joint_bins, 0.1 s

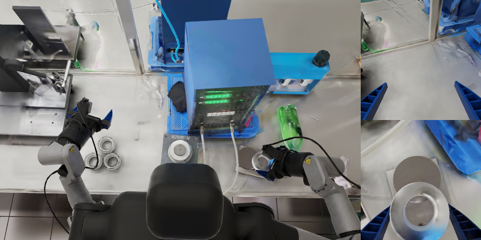R joints 24 -72 -15 -112 83 -63 28, 263 -360 79, 23 43 -87, 88 -48 0, 83. L joints -7 14 33 -127 -136 -82 -62, 443 316 178, 81 -22 -54, -27 -96 0, 102. Camera 9 -20 1268, 34 0 -94, 2 -100 0

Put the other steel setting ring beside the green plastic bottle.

134 132 121 144 121 123 111 170 128 128 128 128 128 128 128 255
